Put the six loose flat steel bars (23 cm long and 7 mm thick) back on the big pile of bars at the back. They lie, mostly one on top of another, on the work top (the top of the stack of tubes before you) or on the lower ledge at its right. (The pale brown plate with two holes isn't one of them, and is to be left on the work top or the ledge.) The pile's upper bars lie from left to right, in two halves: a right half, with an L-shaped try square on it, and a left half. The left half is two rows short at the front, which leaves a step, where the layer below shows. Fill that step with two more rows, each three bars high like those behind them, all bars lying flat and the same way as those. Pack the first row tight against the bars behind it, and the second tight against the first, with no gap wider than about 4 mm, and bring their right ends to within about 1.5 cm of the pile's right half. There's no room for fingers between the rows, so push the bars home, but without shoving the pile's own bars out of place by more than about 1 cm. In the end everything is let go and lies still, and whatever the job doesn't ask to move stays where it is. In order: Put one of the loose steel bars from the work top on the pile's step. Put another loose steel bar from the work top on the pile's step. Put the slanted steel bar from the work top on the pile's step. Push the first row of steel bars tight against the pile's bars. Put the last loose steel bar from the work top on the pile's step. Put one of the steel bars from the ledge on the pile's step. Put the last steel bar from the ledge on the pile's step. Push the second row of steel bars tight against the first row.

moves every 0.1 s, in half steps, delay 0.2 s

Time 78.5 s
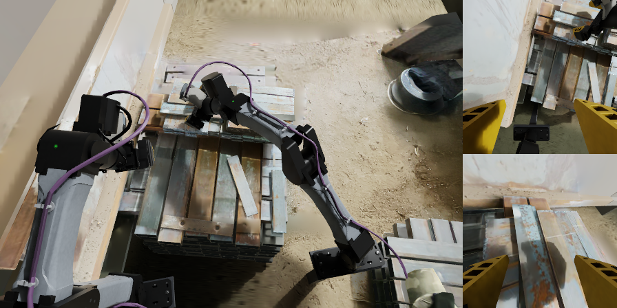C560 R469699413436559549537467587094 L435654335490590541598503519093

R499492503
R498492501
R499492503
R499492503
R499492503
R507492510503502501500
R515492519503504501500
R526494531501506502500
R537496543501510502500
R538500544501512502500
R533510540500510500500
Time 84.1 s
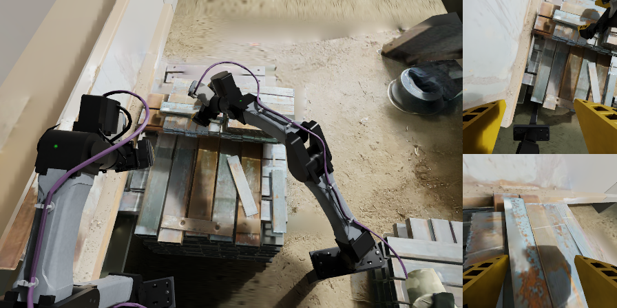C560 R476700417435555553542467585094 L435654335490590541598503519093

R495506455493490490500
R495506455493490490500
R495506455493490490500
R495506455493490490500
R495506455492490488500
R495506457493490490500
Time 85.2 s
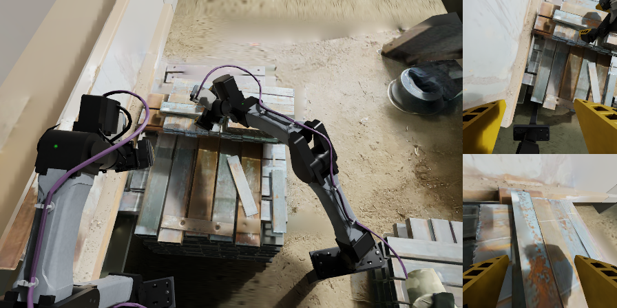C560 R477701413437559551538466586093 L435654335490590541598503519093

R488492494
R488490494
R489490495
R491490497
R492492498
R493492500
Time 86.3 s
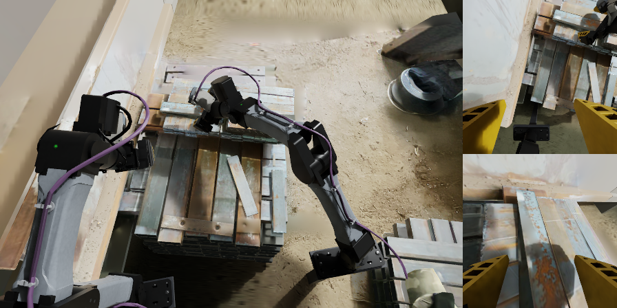C560 R476701412437559550537467587093 L435654335490590541598503519093

R500492507
R500492507
R506492513
R514494520501504504500
R524496532502508503500
R534498542502510503500
R541498552502512503500
R548500562502516503500
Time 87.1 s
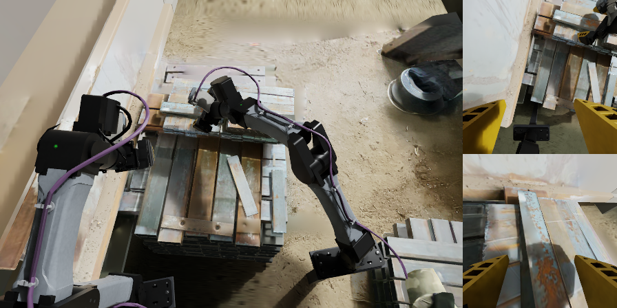C560 R477701412437559550537467587093 L435654335490590541598503519093

R547500565502516503500
R544502567502516503500
R546502570504518502500
R550504575504520502500
R548502574507520503500
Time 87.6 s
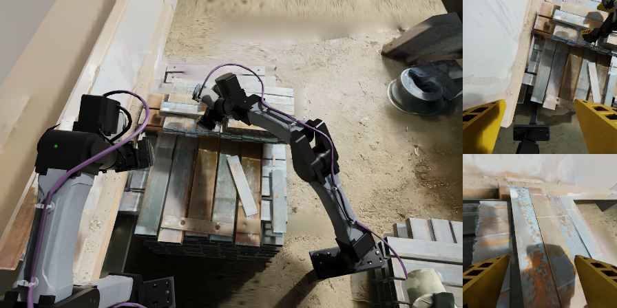C560 R479701414436560548537470588093 L435654335490590541598503519093

R548502574508522502500
R548502574508522502500
R548502574510522500500
R548502574510522500500
R548502574510522500500
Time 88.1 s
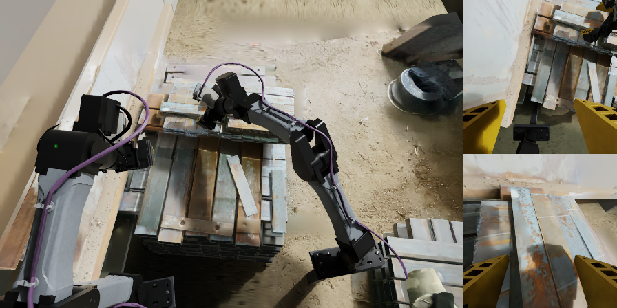C560 R479701414436560547537471588093 L435654335490590541598503519093

R546500570510522500500
R548500569512524499500
R548500569512524499500
R548500569512524499500
R555502579512526499500
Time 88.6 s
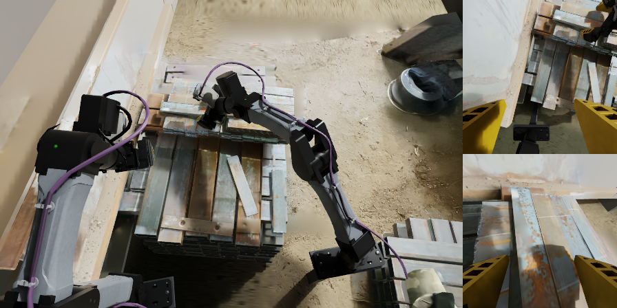C560 R479702415435561545536473589093 L435654335490590541598503519093

R560502587512528499500
R571504602512532499500
R581506614513536498500
R585506619516538499500
R590504623519540496500
R590504623521542495500
R589502621523542494500
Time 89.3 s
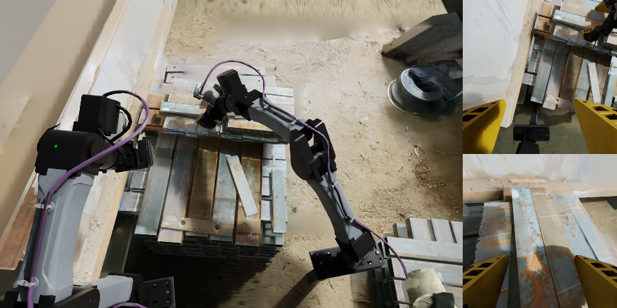C560 R479702415433562541535478591094 L435654335490590541598503519093

R589502621525542495500
R589502621525542495500
R589502621525542495500
R589502621524542496500
R589502621525542495500
R589502621525542495500
R596500628525544495500
R602500636525546495500
R605498641525548495500
R608498646525550495500
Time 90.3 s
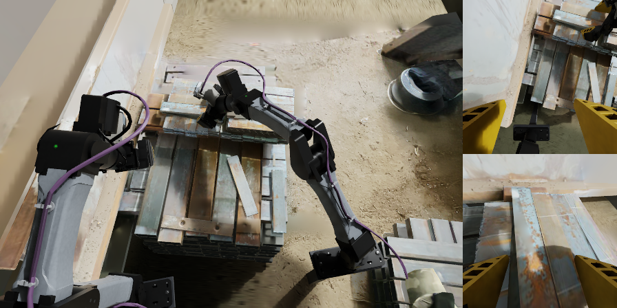C560 R479702415433562541535478591094 L435654335490590541598503519093

R607498640525550495500
R606498636525550495500
R606498636525550495500
R606498636525550495500
R606498636525550495500
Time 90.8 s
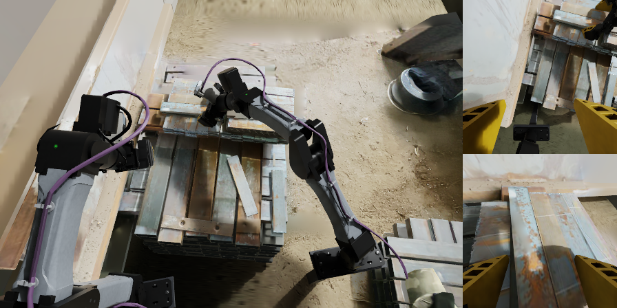C560 R479702416433562541535478591094 L435654335490590541598503519093

R606498636525550495500
R606498636525550495500
R605498634525550495500
R609496641525552495500
R611496647525552495500
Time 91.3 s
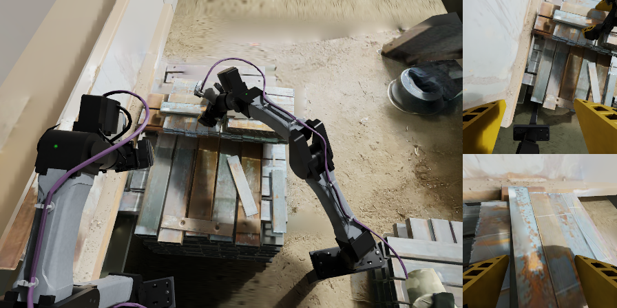C560 R479702417433563540535478591094 L435654335490590541598503519093

R612496644527552496500
R609496641527552496500
R609496636527552496500
R609496636527552496500
R609496636527552496500
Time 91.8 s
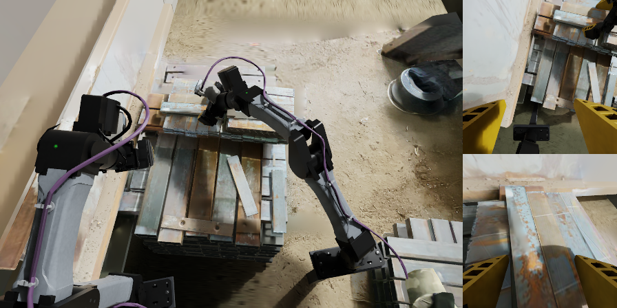C560 R480702418434563541535478591094 L435654335490590541598503519093

R609496636527552496500
R609496636527552496500
R609496636527552496500
R600494628528548495500 L502504513502500499500
R594492618531546493500 L503510525503502498500
R583490603536542489500 L504522558507504493500
R574490590540538484500 L508536589509508489500
R569488586542538483500 L512554630514512485500
R565488579540536480500 L518562660521516481500
R566488581538536481500 L522562679526518477494
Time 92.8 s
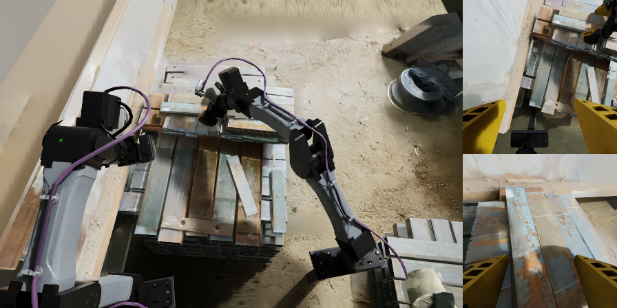C560 R480702418433561543536476590094 L435658344492590543598499519093

R566490581534534482500 L524558690532520476494
R567492583532534483500 L527554693533522474494
R567492583530534484500 L528548695536522475500
R567492583530534484500 L527538698538522474500
R567492583530534484500 L525526702542522473500
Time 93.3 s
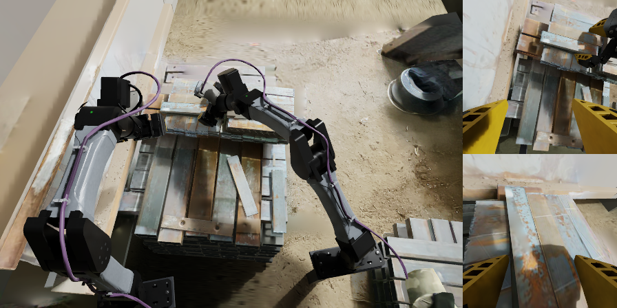C560 R480702417434561545536473589094 L438677375507587549598485512086

R567492583530534484500 L524520690543520475495
R567492583530534484500 L521522675540520477495
R567492583530534484500 L518534636534518482500
R567492583530534484500 L515542606527516486500
R567492583530534484500 L509544566520512491500
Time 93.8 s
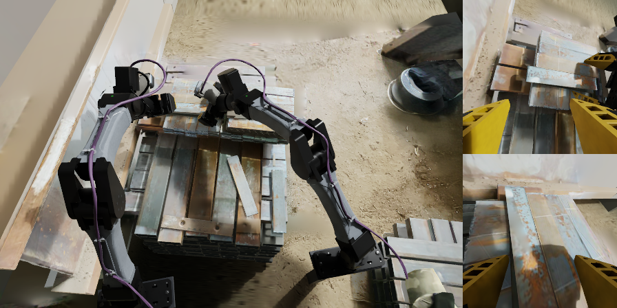C560 R480702417434561545536472589094 L441691409523576561596470500082

R567492583530534484500 L506538551519510492500
R567492583530534484500 L502524538518508495500
R567492583530534484500 L500524529514506495500
R567492583530534484500 L500528517508506497500
R567492583530534484500 L502528513503506498500
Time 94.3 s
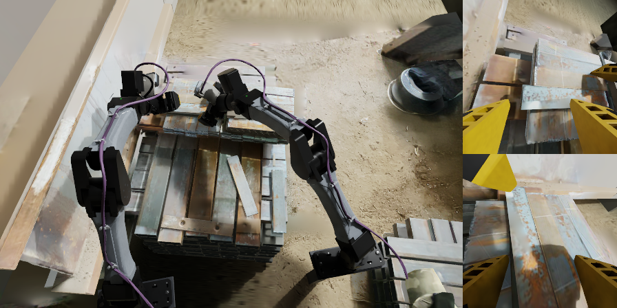C560 R480702417434561545536472589094 L442696416527571566595468496082

R567492583530534484500 L501526509503506498500
R567492583530534484500 L501522509503506498500
R567492583530534484500 L501522509503506498500
R567492583530534484500 L502522506501506497500
R566492581530534484500 L501522504
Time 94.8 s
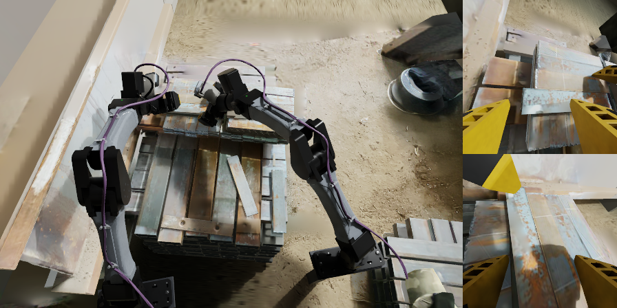C560 R480702417434561545536472589094 L442697417527570566595468495082

R567492583530534484500 L501516502
R567492583530534484500 L501504502
R567492583529534485500
R567492583529534485500 L500496500
R567492583529534485500
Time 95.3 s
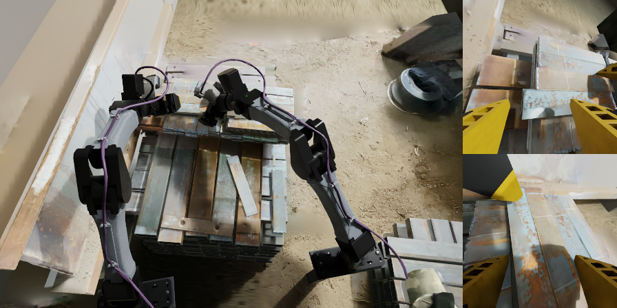C560 R480702417434561545536472589094 L442700417529570565594467493082

R567492583530534484500
R565488584529536485500 L509498499
R566482585529536485500 L518498497500502500500
R568480587529536485500 L531500496500504500500
R568476587529536485500 L538500495500506500500
R568476587529536485500 L553498495500508500500
R566476588530534487500 L560496495503510501500
R566478588530534487500 L563496496503510501500
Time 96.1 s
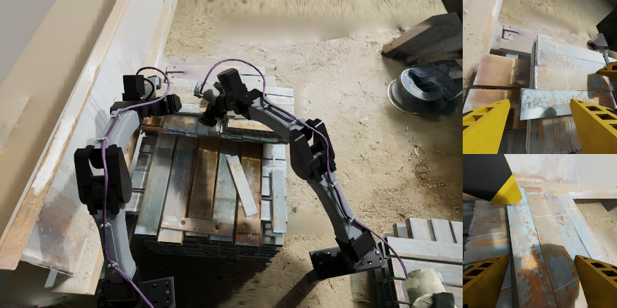C560 R480701417436561546536472589094 L445701417530570565594467492082

R566476588530534487500 L563496493502512499500
R566476588530534487500 L570494493502512499500
R566476588528534488500 L576494491501514497500
R566478588529534490500 L575494489501514497500
R566478588529532490500 L574494490499516496500
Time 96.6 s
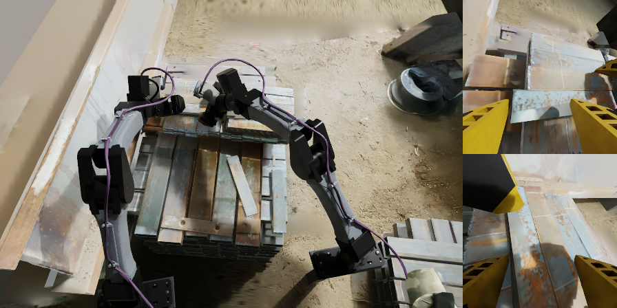C560 R480701417436562546536471589094 L446701417529570565595469492082

R566478588529532490500 L574492490501516494500
R566478588529532490500 L575492489501516494500
R566478588529532490500 L575492489501516494500
R566478588529532490500 L575492489501516494500
R566478588529532490500 L574492490500516493500
R566478588529532490500 L575492489500516493500
R566478588529532490500 L583490486500518493500
R566478588529532490500 L592490485500520493500
R566478588529532490500 L606486480500522493500
R566478588529532490500 L618486477500526493500
R566478588529532490500 L624484475500528493500
R566478588529532490500 L630482473500530490500
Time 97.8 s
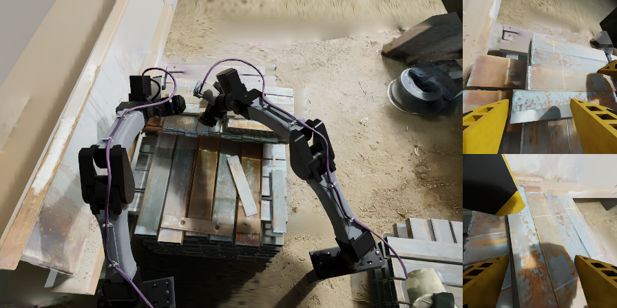C560 R480701417436562546536471589094 L446702417526571566596471493082

R566478588529532490500 L628480475499530488500
R566478588529532490500 L627480473500530486500
R566478588529532490500 L627480473500532486500
R566478588529532490500 L627480473499532484500
R566478588529532490500 L627480473499532484500
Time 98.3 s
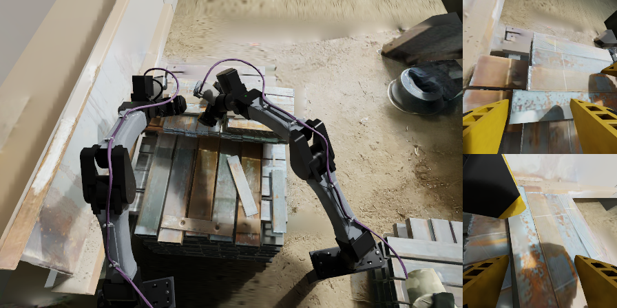C560 R480701417436562546536471589094 L446702417523571566596474494082

R566478588529532490500 L627480473499532484500
R566478588529532490500 L627480473499532484500
R566478588529532490500 L627480473499532484500
R566478588529532490500 L635476467499534484500
R566478588529532490500 L644474461499534484500
R566478588529532490500 L649472458499536484500
R566478588529532490500 L654470452499538484500
R566478588529532490500 L654470452497538482500
R566478588529532490500 L652468453496538481500
R566478588529532490500 L652468453495538479500
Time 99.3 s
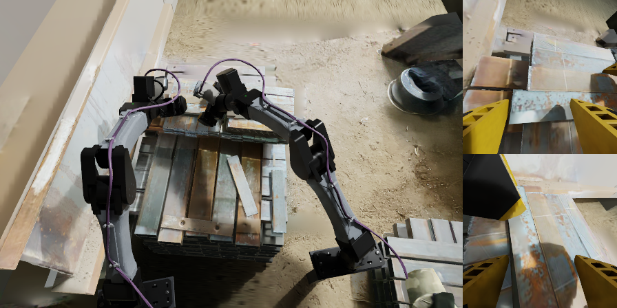C560 R480701417436562546536471589094 L446702417521571567597476494082

R566478588529532490500 L651468454495538479500
R566478588529534490500 L648468454494538477500
R566478588529534490500 L648468454494538477500
R566478588529532490500 L648468454494538477500
R566478588529532490500 L648468454494538477500
R566478588529534490500 L655468454494538477500
R566478588529534490500 L664468452494540477500
R566478588529534490500 L663468451494540477500
R566478588529532490500 L661468452494540477500
R566478588528532491500 L657468452494540477500
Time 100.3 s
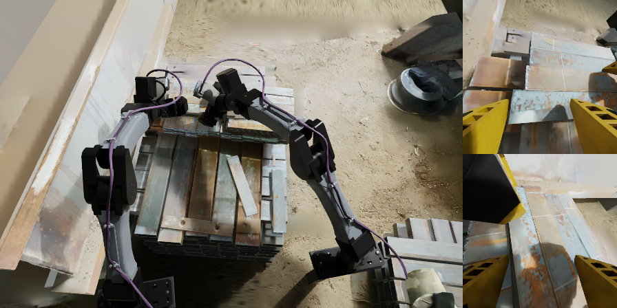C560 R480701417436562546536471589094 L447702417521571567597477494082

R566478588528532491500 L652468453494540477500
R565478587528532491500 L648466454494538477500
R565478587528532491500 L645466456496536476500
R565478587528532491500 L643468454494536477500
R565476587528532491500 L643468454494536477500
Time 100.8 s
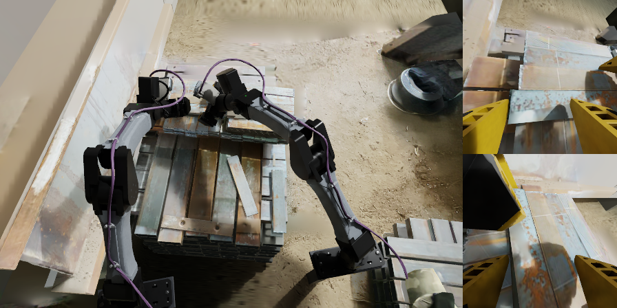C560 R480701417437562546536470588094 L449702417522571567597478492082

R565478587528532491500 L633468457494536477500
R565478587528532491500 L621468460494536477500
R565478587528532491500 L588470469494536477500
R565476587528532491500 L556472476494536477500
R565478587528532491500 L517474486495536475500
R565478587528532491500 L479478498495530479500
R558476577528532491500 L453446491497522485500
R551476567528532491500 L432418479497514492500
R533476538528532491500 L437394434493504500500
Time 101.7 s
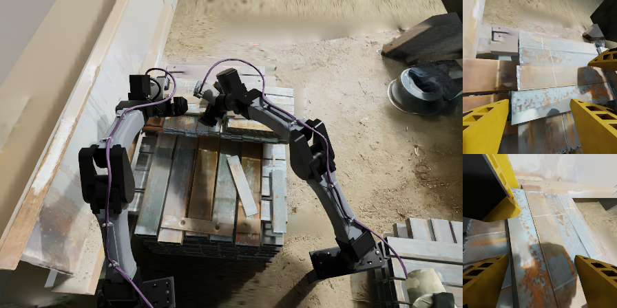C560 R480701417437562546536470588094 L446700417537569562593469480082

R515476507528532491500 L458376398489498505500
R493466466526532492500 L490376351482492513500
R470460426520524494500 L509372326484486519500
R469440385513516498500 L508388315481480525504
R467424350508508502500 L502412314476474529500
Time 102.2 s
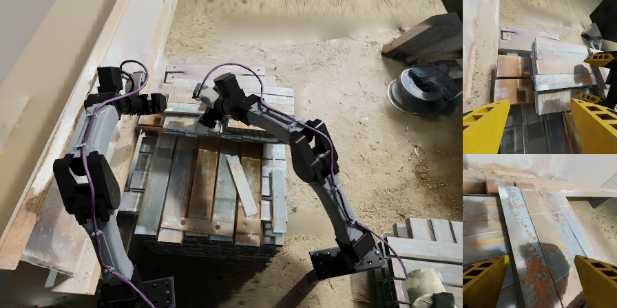C560 R482700414447560560545460580093 L435683401534573560594470484082

R478432335507510507500 L497432317472470529506
R491448336507514510500 L491444312469466529500
R532474349502534520494 L487448309468464527500
R568492363496552529494 L485448309468464527500
R610496385488574540490 L481454321469464526500
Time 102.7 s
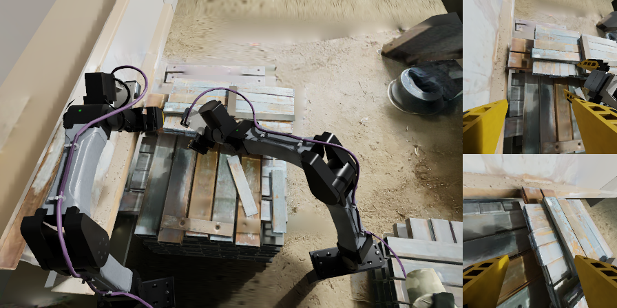C560 R479696376450562561547460579090 L437664367513582555599485498088

R629482408488588550493 L479462332471466525500
R635480421490594556491 L478472359474470523505
R636488423490596556494 L479474381478472520505
R615522435491582547494 L478472406484476516500
R598554449492568537500 L479468420490480514500
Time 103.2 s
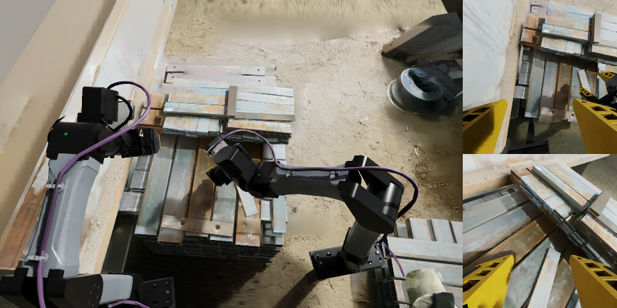C560 R500699355467560573582480554076 L437658345499589545599496510092

R572574470494548523500 L480470439495484511500
R547572484499534516500 L483472451500486510500
R518548495504522512500 L485472461501490509500
R509542496505512507500 L487474467501490509500
R508528494507508503500 L487474467502492506500
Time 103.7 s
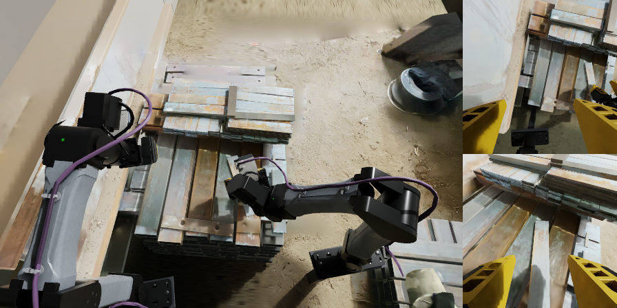C560 R511710348479560577595496530074 L436657339494591541599500515092

R508518494506506501500 L488474469502492506500
R508512494505504497500 L491476472503494505500
R510512493504504495500 L492484481501494504500
R514514493503504493500 L496496491
R514514493503504493500 L497504499
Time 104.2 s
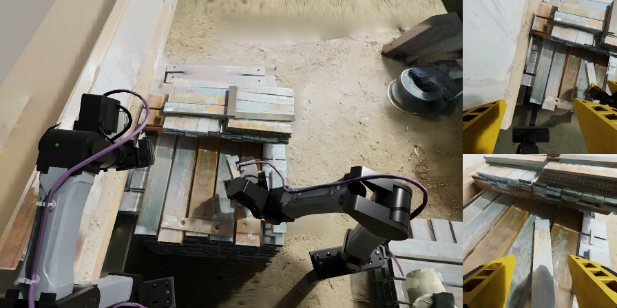C560 R511712348478559578596499528074 L435653335490590542598502519092

R513524494503502493500 L499508503
R511532495501502494500 L501506504
R506542498 L502506506
R502548499 L502506506
R498540501 L502506506
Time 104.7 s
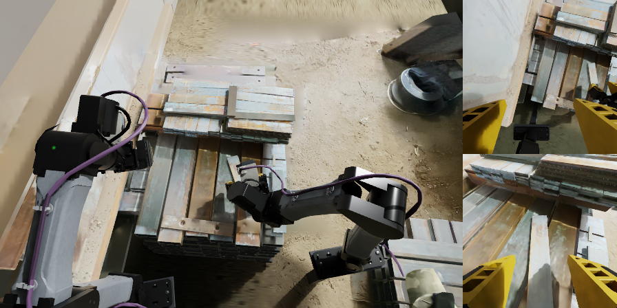C560 R512716347481559579596496526074 L435653335489590542598503520092

R497528499 L502504503
R494508502
R494498502
hold
hold
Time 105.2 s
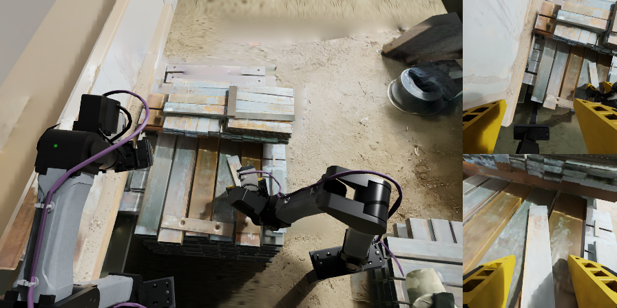C560 R512722347481558579596497526074 L435654335489591541598503520092

hold
hold
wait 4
R498506501502500499489
R494510502502500499489
R494508502500500500486
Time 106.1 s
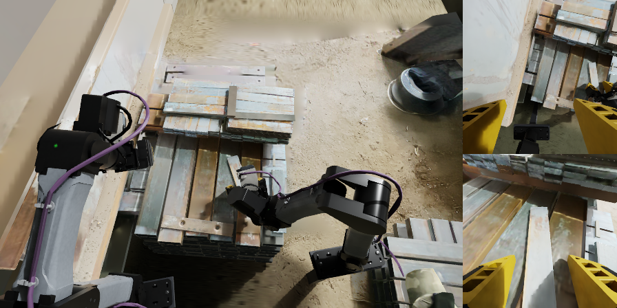C560 R512723347481558579596496526066 L435654335489591541598503519092

R494502502500500500491
R497500502499500498495
hold
hold
hold
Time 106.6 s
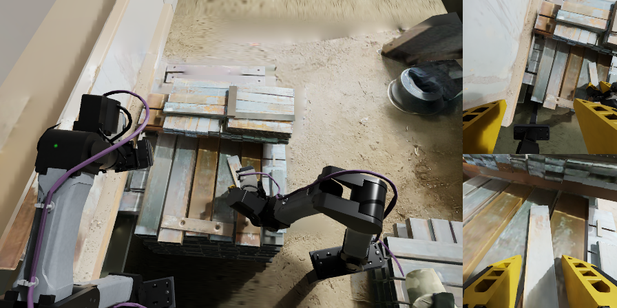C560 R512723347481558579597496526055 L435654335489591541598503519092

R497500502499500498460
R497500502499500498460
R501500502499500498463
R501500502499500498463
R501500502499500498463
R501454502
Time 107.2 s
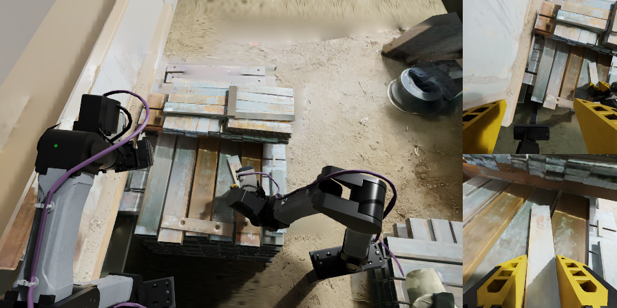C560 R511723347481558579597497526039 L435654335489591541598503519092

R500408500
R500366500
R497328502503498508490
R485296513511502519490
R471266525520504530490
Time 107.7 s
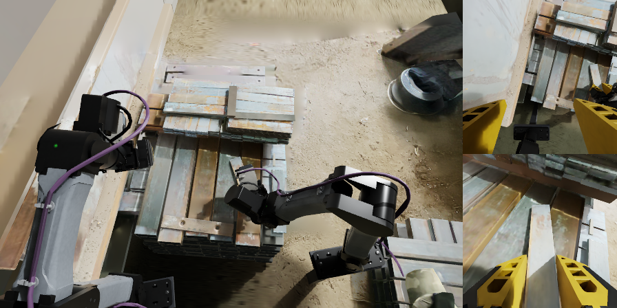C560 R515719344487568573594486530039 L435654335489591541598503519092

R464292532527506535490
R468332532528508537490
R478376528527508532490
R484398526525508529490
R479394529527508532490
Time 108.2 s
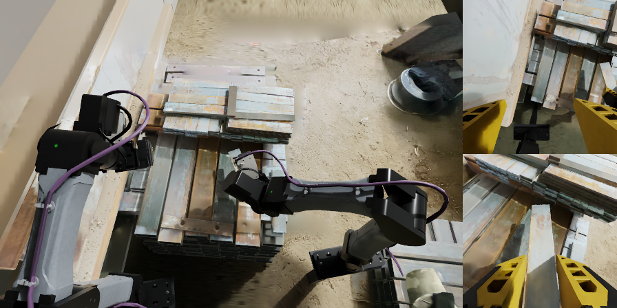C560 R515702343488570570594485531039 L435654335489591541598503519092

R469390533528508537490
R468390532529508538490
R468396532528508537490
R472410529526508533490
R474436525520506525490
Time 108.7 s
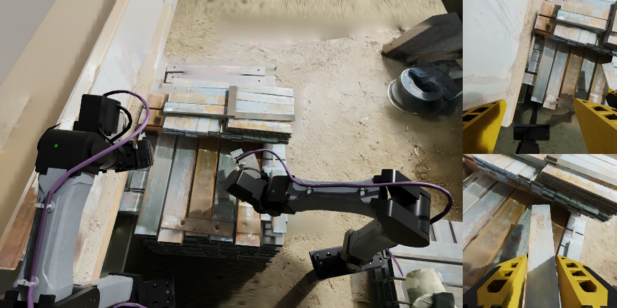C560 R515698344486568572595488530039 L435654335489591541598503519092

R478464518513504518490
R482486510507502510490
R488496504503500508490
R490500502
R491502501
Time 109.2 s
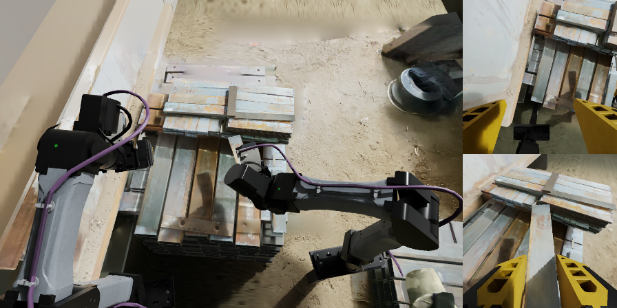C560 R512690347482559579596494526038 L435654335489591541598503519092

R494504499
R497508499
R500508500
R500508500
R493508500498492497490
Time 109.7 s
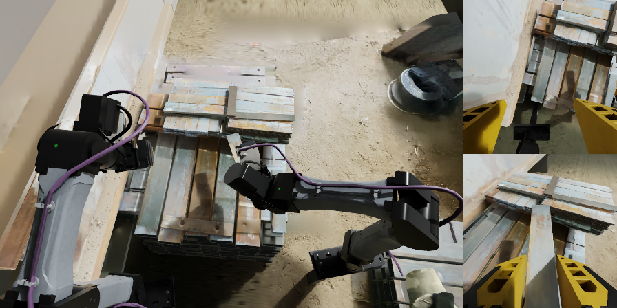C560 R511689347481558579596496526038 L435654335489591541598503519092

R485508503498486497490
R464506511499468496490
R445506519501452494490
R417504528502428492490
R394506530503410491490
R367508536503392491490
